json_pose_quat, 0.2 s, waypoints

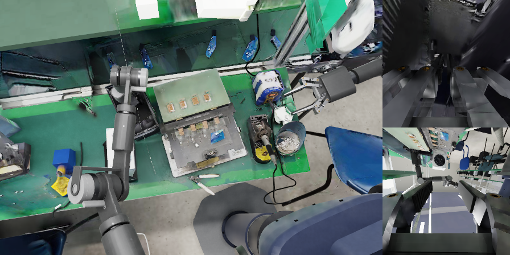R 368 -174 296, 1 99 -10, -99 0 -11, 52. L 675 281 37, 15 -1 -99, -28 96 -5, 7. Camera 183 230 1226, 24 -10 -97, -38 -92 0
{"right": {"position": [0.368, -0.174, 0.296], "rotation": [0.503, -0.551, 0.496, 0.444], "gripper": 0.052}, "left": {"position": [0.675, 0.281, 0.037], "rotation": [0.074, -0.144, 0.987, -0.014], "gripper": 0.007}}

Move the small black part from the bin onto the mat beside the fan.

{"right": {"rotation": [0.503, -0.550, 0.497, 0.444], "gripper": 0.054}, "left": {"position": [0.676, 0.279, 0.038], "rotation": [0.073, -0.146, 0.986, -0.033], "gripper": 0.009}}
